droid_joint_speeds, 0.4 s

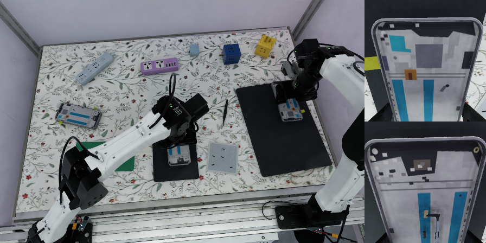R joints -1 120 96 -68 1 -4, 390 -411 64, -3 -2 -100, 4 -100 2, 76. L joints -56 140 131 -80 0 -57, 269 5 64, 1 -2 -100, 3 -100 2, 76. Camera 62 1 790, 36 -2 -93, -8 -100 0

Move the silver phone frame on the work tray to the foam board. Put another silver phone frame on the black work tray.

[-0.07, 0.09, -0.05, 0.14, -0.01, -0.08, 0.27, 0.01, -0.01, -0.02, 0.01, 0.00, 0.00, 0.30]
